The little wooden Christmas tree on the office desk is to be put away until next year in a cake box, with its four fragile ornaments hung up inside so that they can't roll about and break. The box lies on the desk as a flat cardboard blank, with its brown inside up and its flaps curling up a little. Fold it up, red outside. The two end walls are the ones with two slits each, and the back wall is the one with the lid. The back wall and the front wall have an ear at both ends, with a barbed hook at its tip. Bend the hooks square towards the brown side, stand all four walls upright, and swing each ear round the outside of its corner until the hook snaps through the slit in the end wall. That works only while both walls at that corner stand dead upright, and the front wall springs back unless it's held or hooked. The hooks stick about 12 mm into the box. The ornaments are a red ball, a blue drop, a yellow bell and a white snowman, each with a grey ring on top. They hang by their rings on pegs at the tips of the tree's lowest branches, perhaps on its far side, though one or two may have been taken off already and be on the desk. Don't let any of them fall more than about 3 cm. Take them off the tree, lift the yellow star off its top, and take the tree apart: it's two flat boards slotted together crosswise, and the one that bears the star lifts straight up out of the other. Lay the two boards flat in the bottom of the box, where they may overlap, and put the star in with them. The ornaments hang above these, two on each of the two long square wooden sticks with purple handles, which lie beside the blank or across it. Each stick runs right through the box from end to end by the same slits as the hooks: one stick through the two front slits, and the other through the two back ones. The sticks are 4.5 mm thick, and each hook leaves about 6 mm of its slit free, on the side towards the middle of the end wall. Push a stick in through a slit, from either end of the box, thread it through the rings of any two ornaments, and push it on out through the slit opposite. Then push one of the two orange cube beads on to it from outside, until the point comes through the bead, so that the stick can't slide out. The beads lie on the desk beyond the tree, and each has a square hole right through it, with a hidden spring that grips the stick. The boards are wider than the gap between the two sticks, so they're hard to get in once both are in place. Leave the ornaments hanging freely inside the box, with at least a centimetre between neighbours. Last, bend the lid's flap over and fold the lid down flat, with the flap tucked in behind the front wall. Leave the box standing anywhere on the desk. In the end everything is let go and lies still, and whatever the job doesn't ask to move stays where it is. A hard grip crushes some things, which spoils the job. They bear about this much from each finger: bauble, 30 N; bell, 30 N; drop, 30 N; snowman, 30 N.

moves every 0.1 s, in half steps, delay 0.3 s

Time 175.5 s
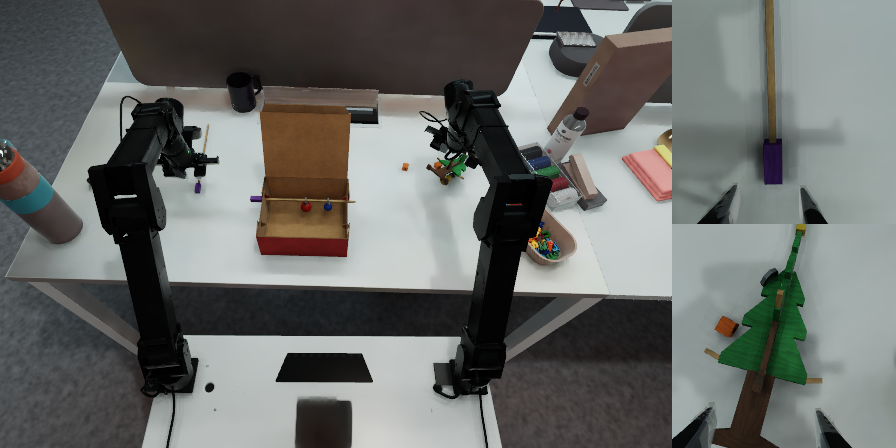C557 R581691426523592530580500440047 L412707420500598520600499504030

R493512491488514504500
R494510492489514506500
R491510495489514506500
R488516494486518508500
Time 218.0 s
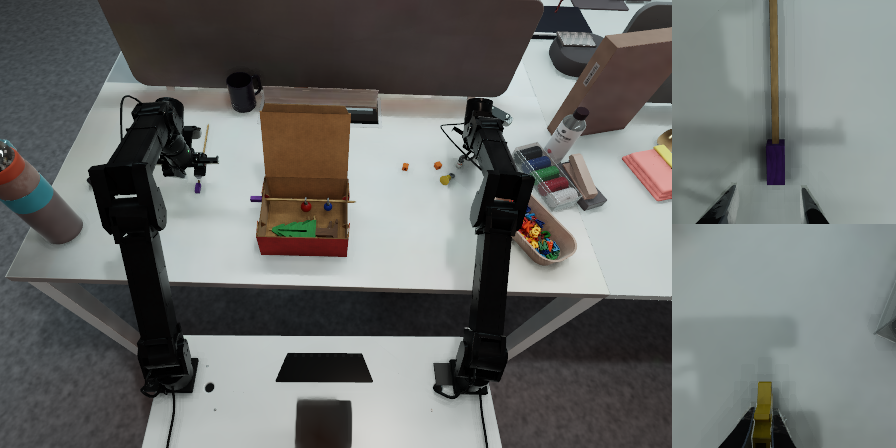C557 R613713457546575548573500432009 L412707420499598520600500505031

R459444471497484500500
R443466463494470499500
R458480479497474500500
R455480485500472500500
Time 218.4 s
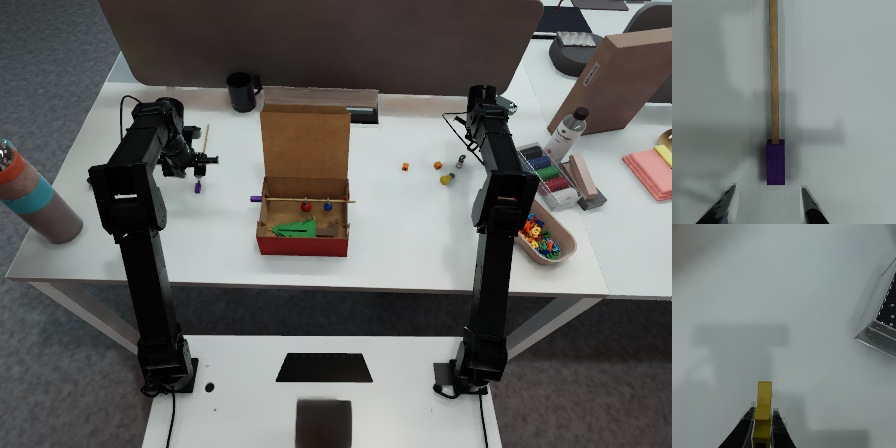C557 R610701454545575550574500433009 L412707420499598520600500505031

R446484474497466500500
R454484480500472500500
R448478483502470499500
R442484472497466500500
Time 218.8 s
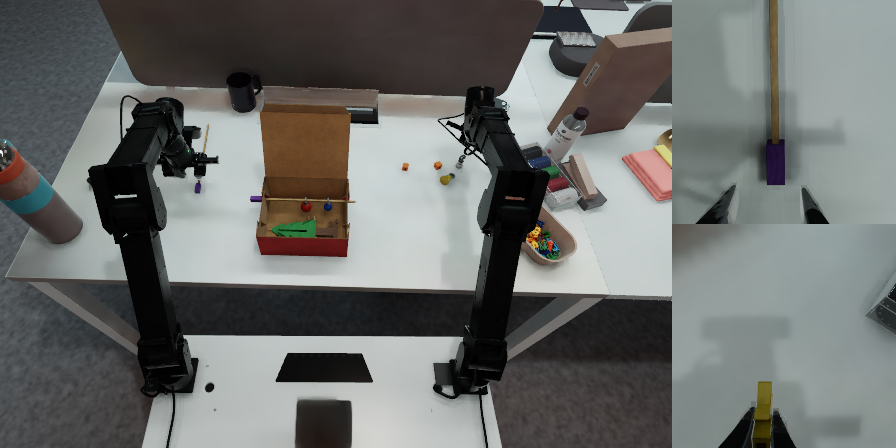C557 R601698448535577554585498447009 L412707420499598520600500505031

R453486479497474500500
R450482481500472500500
R444484471497466500500
R453486476498472501500
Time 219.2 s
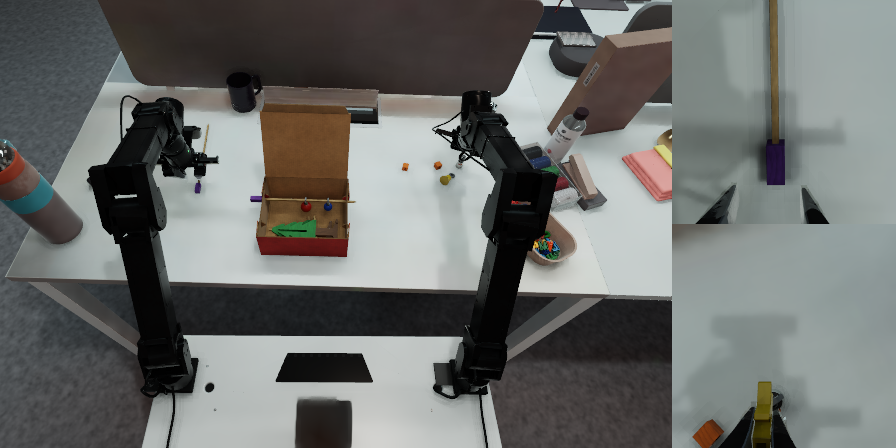C557 R592695443524577558593498464009 L412707420499598520600500505031

R447482478498470501500
R442486469497466500500
R452488474497472500500
R449488474497470500500
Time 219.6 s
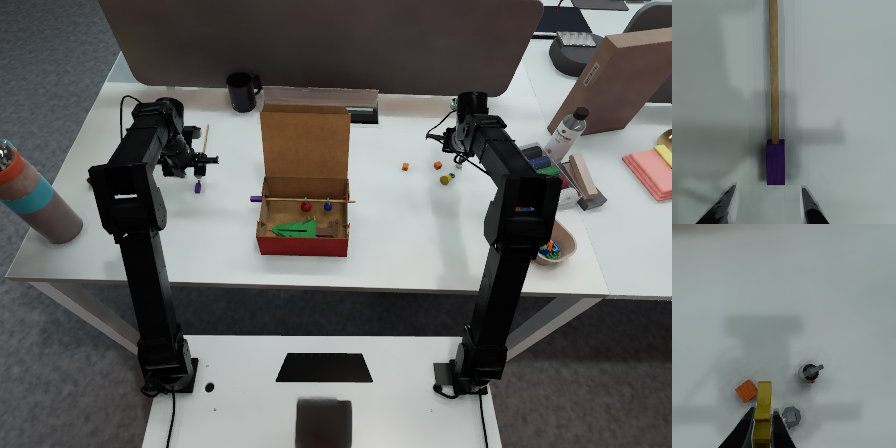C557 R583692439513578561598498481009 L412707420499598520600500505031

R443490466494466499500
R450492473496472501500
R446488471496470501500
R444488465496466501500
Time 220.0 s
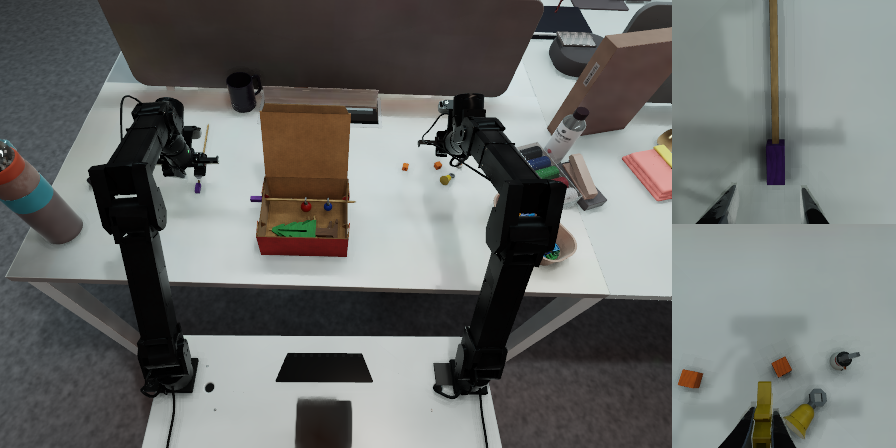C557 R574689434502579561600498499009 L412707420499598520600500505031

R451490470496472501500
R446490471496470501500
R443492463494466499500
R450492468496470501500
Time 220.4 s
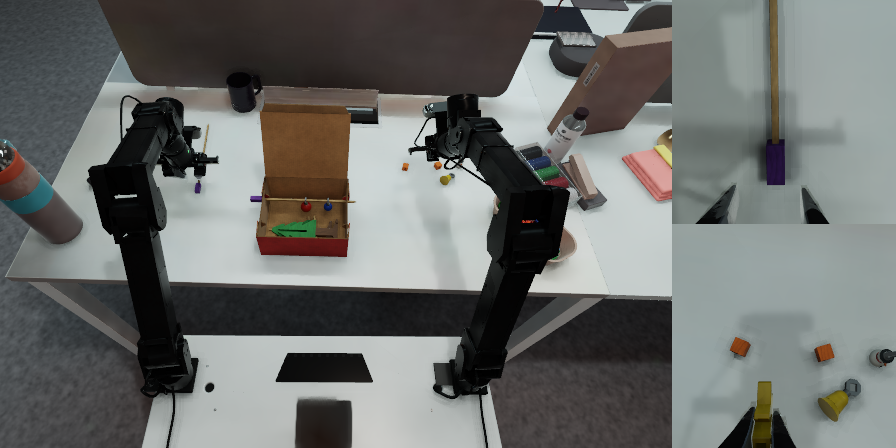C557 R565686428490580559598499518009 L412707420499598520600500505031

R447492468496468501500
R443494463493466501500
R450496468494472502500
R447494468496470501500
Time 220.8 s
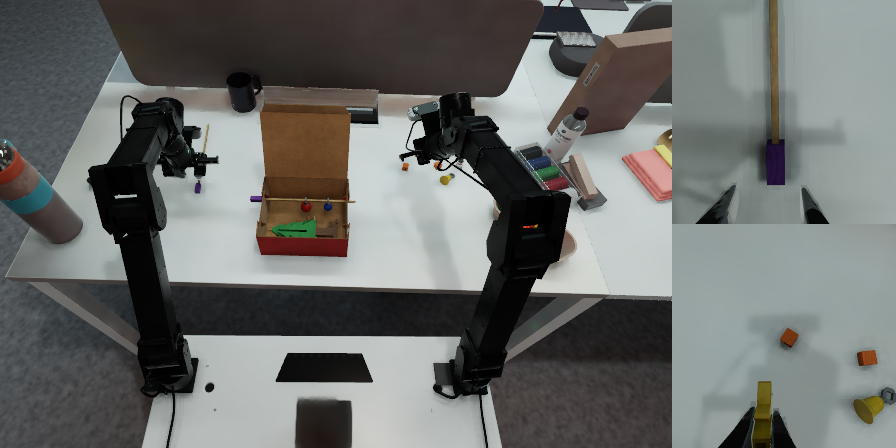C557 R556684424480581555593499536009 L412707420499598520600500505031

R443494463496466501500
R451496470496472501500
R448498467497470502500
R443500463496464501500
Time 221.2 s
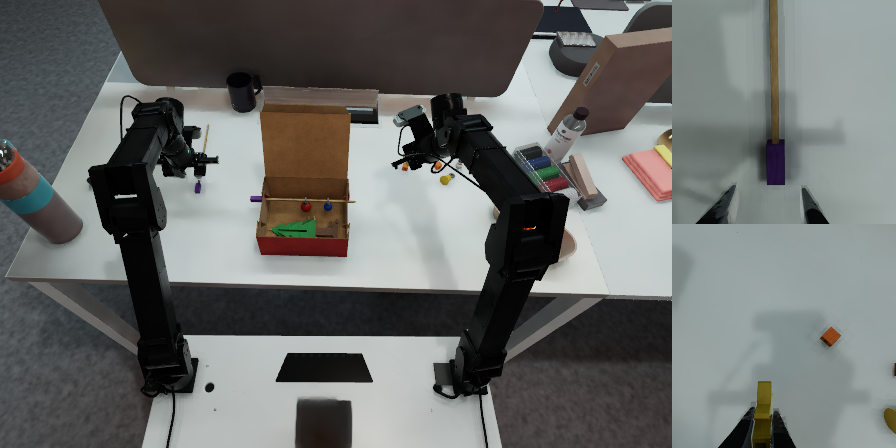C557 R546683417469583547584500554009 L412707420499598520600500505031

R450502468494470502500
R448506467494470502500
R443512463493466501500
R451512467494472502500
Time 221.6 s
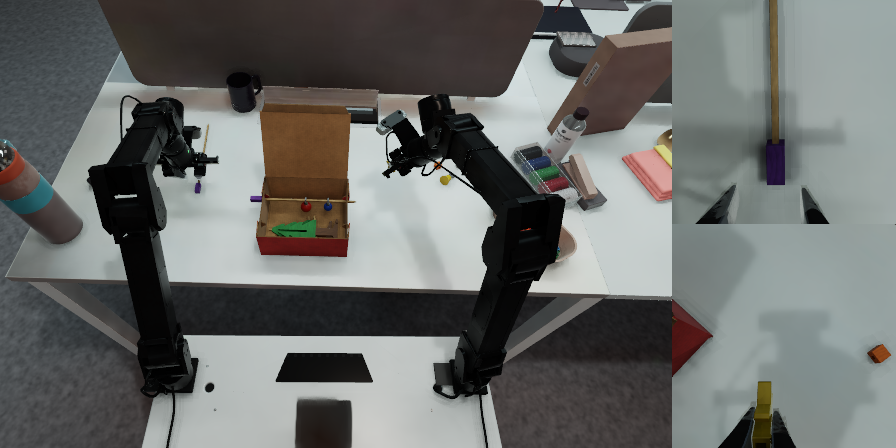C557 R536682412460583540572502569009 L412707420499598520600500505031

R448512467494470502500
R442514462493464501500
R451512467493470501500
R449510464494470502500
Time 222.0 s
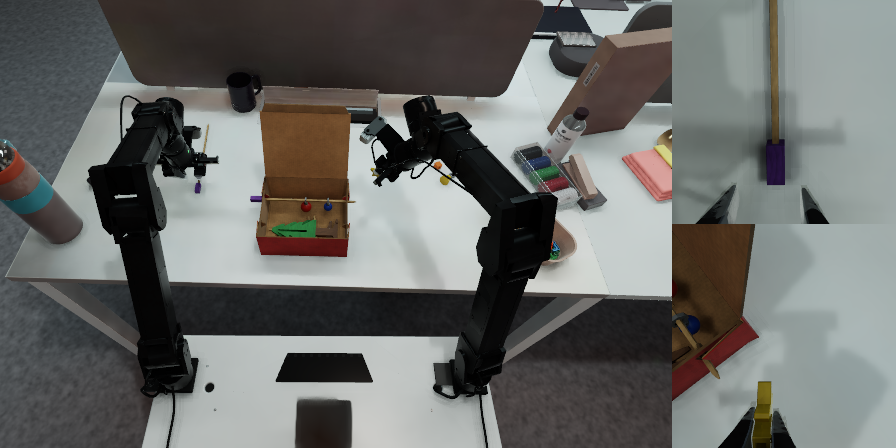C557 R529682408455583532561503579009 L412707420499598520600500505031

R443510461494466502500
R451510467494472502500
R449512461491470502500
R443512461493466501500
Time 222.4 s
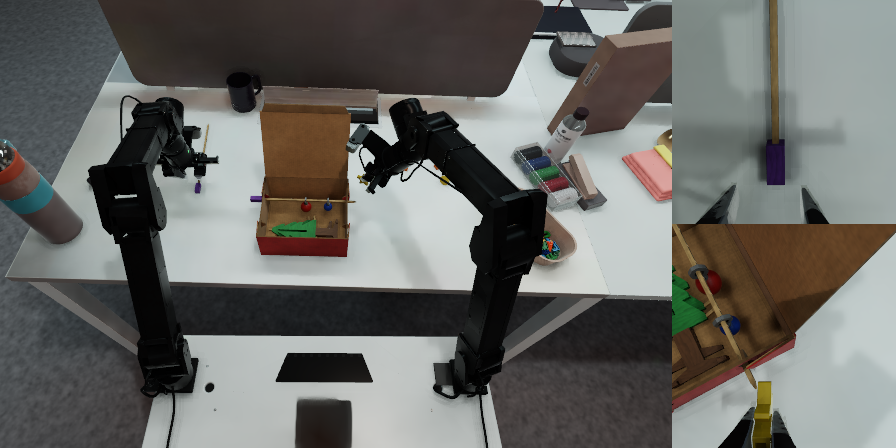C557 R519684402449584520543504590009 L412707420499598520600500505031

R453510466493472501500
R451510460491468502500
R445510459491464502500
R456512464491472502500
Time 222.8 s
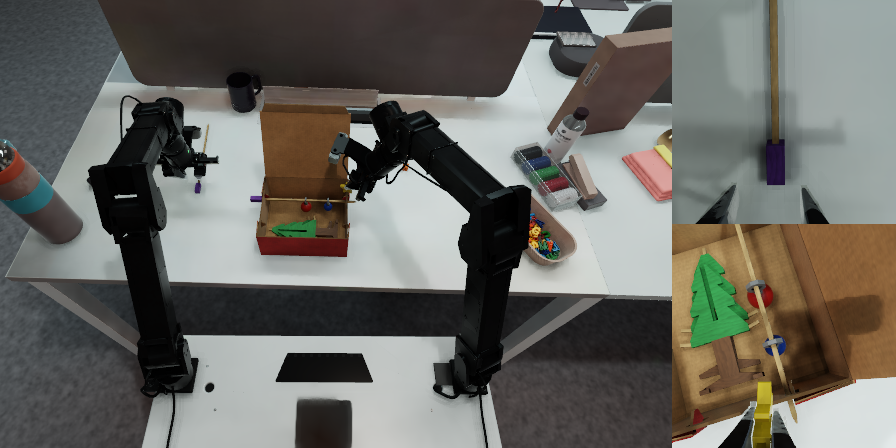C557 R509685396447584509525506597009 L412707420499598520600500505031

R451512457491470502500
R444510458493466501500
R456510464491472502500
R454510458490470500500
